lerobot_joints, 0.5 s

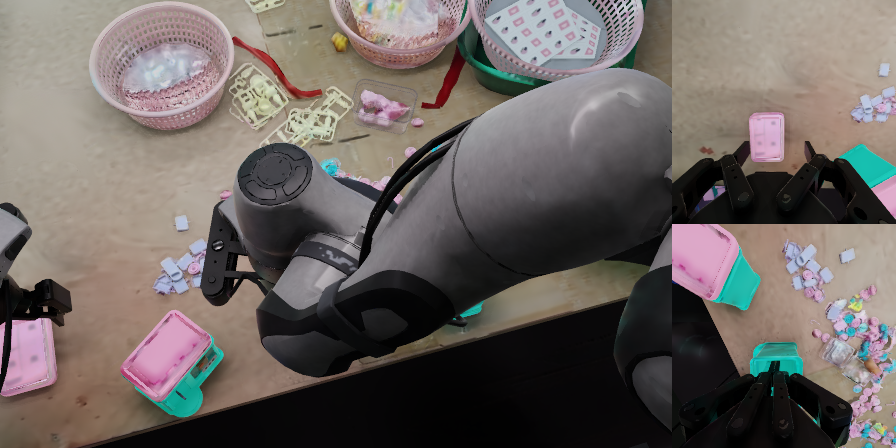R joints 7 12 27 -144 -11 154 -26, 376 -32 63, 0 1 -100, 93 -36 0, 3. L joints 14 4 -12 -151 3 156 -2, 433 317 73, 1 0 -100, 0 -100 0, 88. Camera 67 -2 955, 41 -12 -90, -27 -96 0
{"right_j1.pos": 6.9, "right_j2.pos": 11.5, "right_j3.pos": 27.2, "right_j4.pos": -144.1, "right_j5.pos": -11.2, "right_j6.pos": 153.6, "right_j7.pos": -26.0, "right_grip.pos": 4, "left_j1.pos": 14.2, "left_j2.pos": 3.9, "left_j3.pos": -12.5, "left_j4.pos": -151.1, "left_j5.pos": 3.4, "left_j6.pos": 155.6, "left_j7.pos": -2.2, "left_grip.pos": 99}

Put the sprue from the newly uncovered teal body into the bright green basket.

{"right_j1.pos": 4.7, "right_j2.pos": 5.0, "right_j3.pos": 29.4, "right_j4.pos": -146.4, "right_j5.pos": -4.1, "right_j6.pos": 150.3, "right_j7.pos": -32.2, "right_grip.pos": 0, "left_j1.pos": 9.7, "left_j2.pos": -7.3, "left_j3.pos": -16.1, "left_j4.pos": -155.5, "left_j5.pos": -3.5, "left_j6.pos": 147.9, "left_j7.pos": -4.3, "left_grip.pos": 100}
